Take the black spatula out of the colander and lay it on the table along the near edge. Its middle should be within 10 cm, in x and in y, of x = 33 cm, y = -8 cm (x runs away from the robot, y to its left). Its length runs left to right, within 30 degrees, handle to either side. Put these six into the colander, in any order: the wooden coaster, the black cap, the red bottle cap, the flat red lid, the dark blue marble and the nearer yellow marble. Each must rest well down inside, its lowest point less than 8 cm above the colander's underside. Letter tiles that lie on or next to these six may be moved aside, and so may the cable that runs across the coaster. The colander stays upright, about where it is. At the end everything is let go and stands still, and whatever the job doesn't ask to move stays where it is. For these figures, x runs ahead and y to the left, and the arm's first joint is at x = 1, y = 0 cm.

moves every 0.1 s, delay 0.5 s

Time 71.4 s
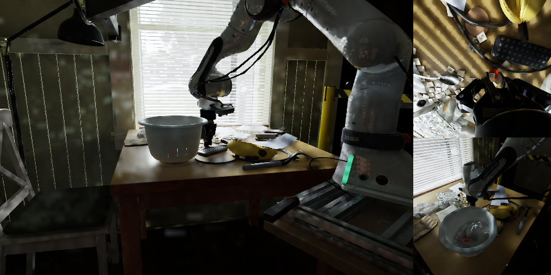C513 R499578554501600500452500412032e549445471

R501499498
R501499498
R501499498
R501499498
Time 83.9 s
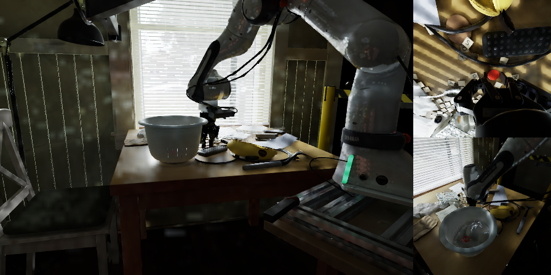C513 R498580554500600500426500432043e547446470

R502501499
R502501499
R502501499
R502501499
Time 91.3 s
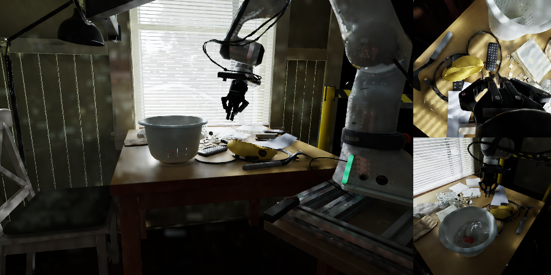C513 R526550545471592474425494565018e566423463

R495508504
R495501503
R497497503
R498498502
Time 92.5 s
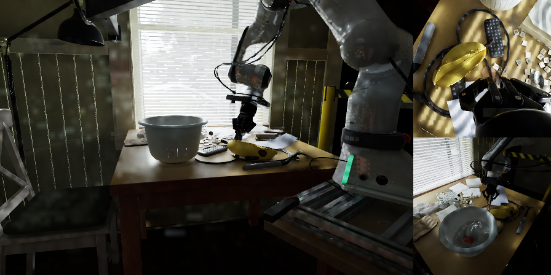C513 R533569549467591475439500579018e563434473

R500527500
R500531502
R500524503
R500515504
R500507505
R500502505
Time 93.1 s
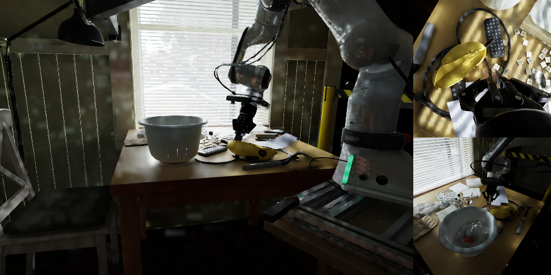C513 R533572549467591474439501579018e562435474

R500501504
R500502503
R500502501
R500502500
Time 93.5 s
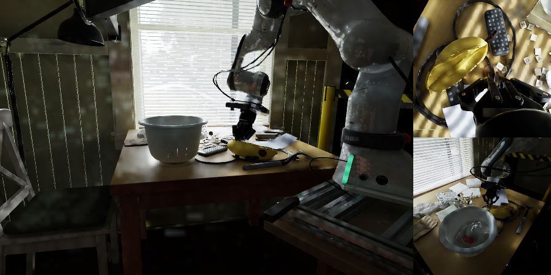C513 R533577548468591474440502580018e561438476

hold
R500501500500500500483
R500500500500500500483
R500500500500500500485
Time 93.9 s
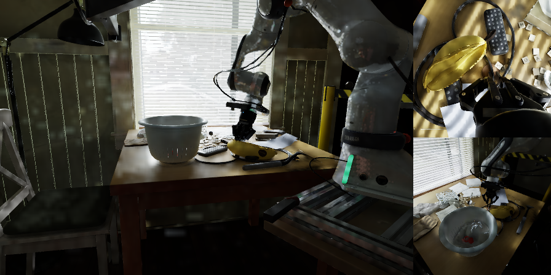C513 R533577549467591474439500579018e561439476

R500500500500500500493
R500500500500500500493
R500500500500500500493
R499494500
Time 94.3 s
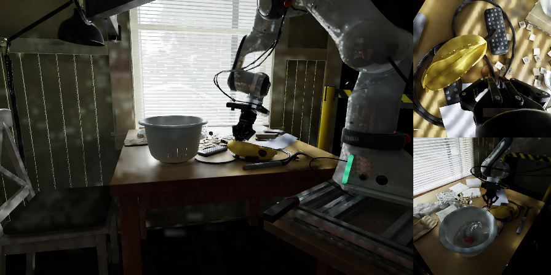C513 R533578549467591474439500579008e561439476

R499489500
R493489502
R487490504
R485494503
R484499502
R489501500
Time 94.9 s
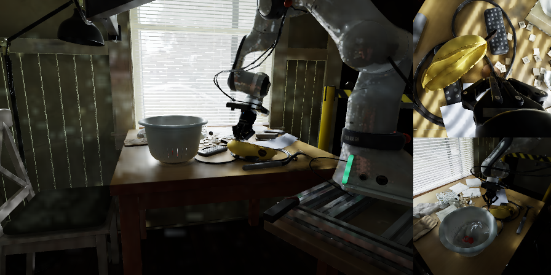C513 R533577550467591475439500579007e561439476

R494502500498501498493
R497501499498501498493
R498499499498502498493
R499498498498502499493
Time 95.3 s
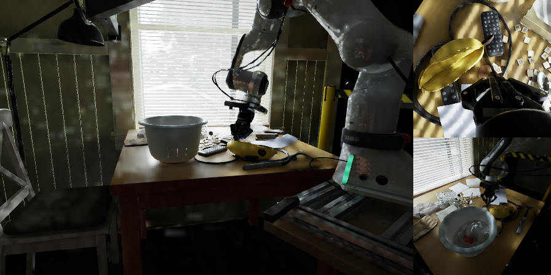C513 R529576551466591476438498578007e561439476

R499498498498501499493
R499498498
R499498498
R500499498
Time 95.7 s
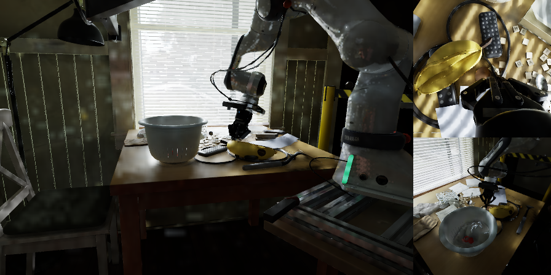C513 R528577552466591475438498578007e560440477

R502499498
R503499499
R503499499
R503500500
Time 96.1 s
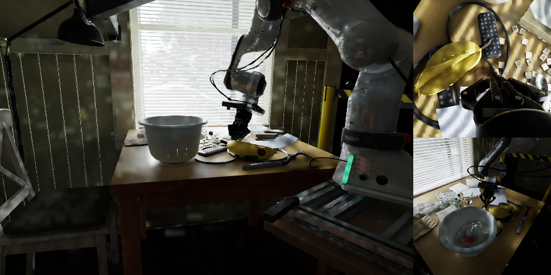C513 R527577552466591475439499579007e560440477

R503500500
R502500500
hold
hold
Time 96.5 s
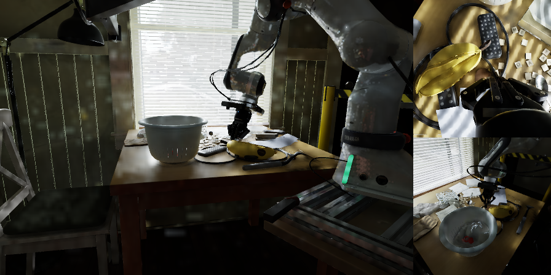C513 R527576551466590474439499579007e560440477

hold
hold
R500500500500501500514
R500500500500501500510
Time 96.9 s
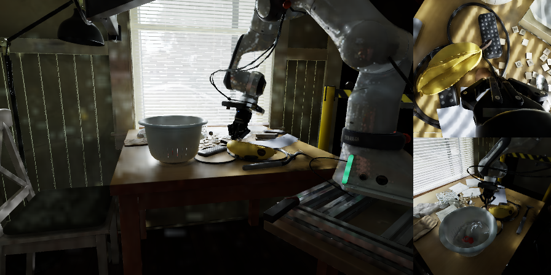C513 R527576551466591474438500579007e560440477

R501493499500500500510
R502486498
R502485496499492500500
R502485494499484500500
R502488494498474501500
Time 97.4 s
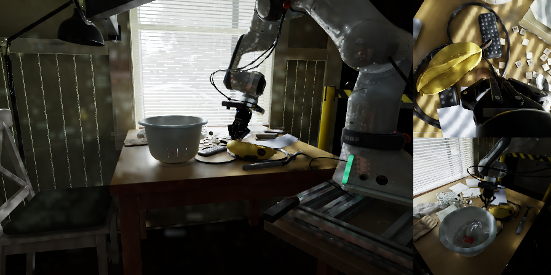C513 R528576551466591474439500579016e560440477

R502491495498468502500
R503495496498464503500
R504500499497462503500
R504504500497461503500
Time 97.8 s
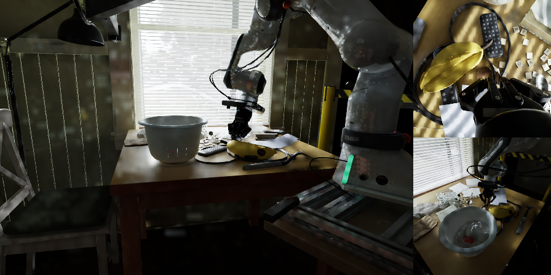C513 R528574551469591471434502575017e560440477

R502506500497460503500
R500507500497460504500
R499506500496460504500
R499505501496460504500
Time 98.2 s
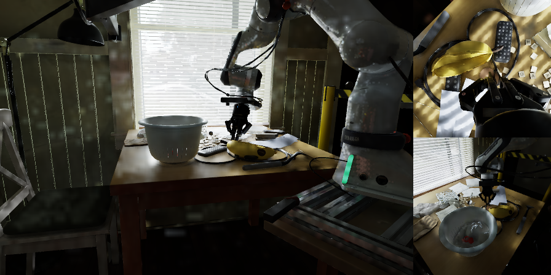C513 R530571548482590460413504549017e560442477

R500504501496460504500
R499504501496460504500
R499504500495460504500
R498504500495461504500
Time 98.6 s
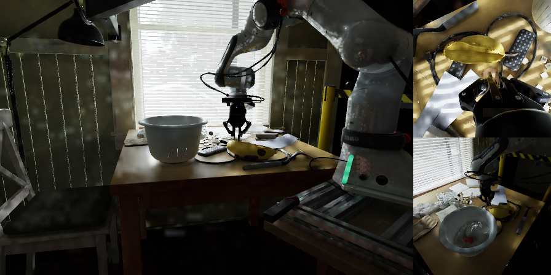C513 R532571547499588453401505512017e558447479

R497505500495462504500
R497510498496473504500
R498515497497484504500
R498514498498492504500
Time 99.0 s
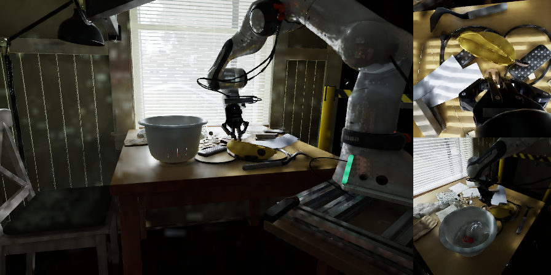C513 R534572546518587453404505473017e555451480

R498511501499495504500
R497507502500496504500
R495505504500497505500
R494504504500497505500
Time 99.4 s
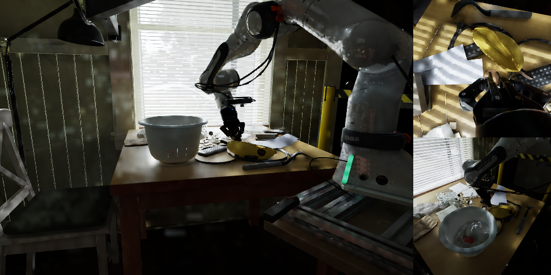C513 R534573545531585457416503446017e552453479

R494504504500497505500
R495504502500498504500
R496503501500499503500
R497501500
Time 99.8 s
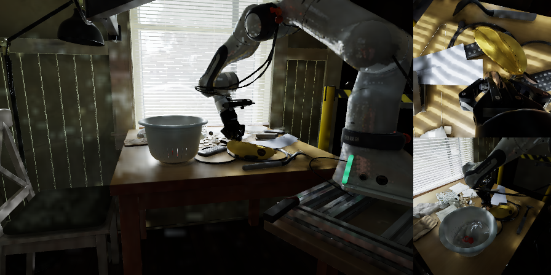C513 R535575544532584457417503445017e552454479

hold
hold
hold
hold
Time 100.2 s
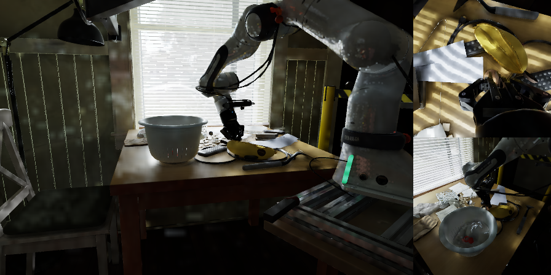C513 R534576545530586458418501443017e552455479

hold
hold
R501500499500500500522
R502501498500500500522
